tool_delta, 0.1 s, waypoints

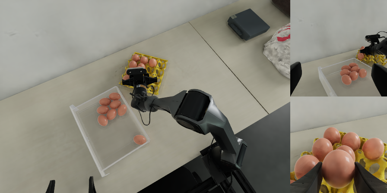R -38 678 415, -6 42 91, 100 -2 7, 42. L -216 508 -57, -8 1 100, 99 11 8, 99. Camera 755, -1 92 39, 100 1 0

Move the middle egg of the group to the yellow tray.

R489496504502499501494 L500500500500500500500
